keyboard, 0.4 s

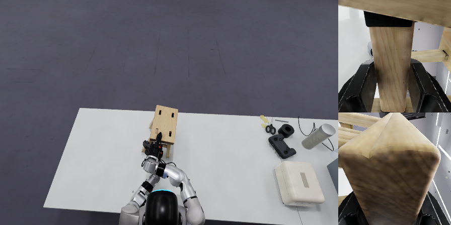R -26 963 519, 23 5 97, 16 -99 1, 27. L -37 1086 532, 5 19 98, 21 -96 17, 28. Camera 1207, 2 82 57, 100 -3 0

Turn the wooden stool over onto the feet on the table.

R> a5 f9 w1 k1 l4 x27 L> d4 f9 s1 k1 l4 x28
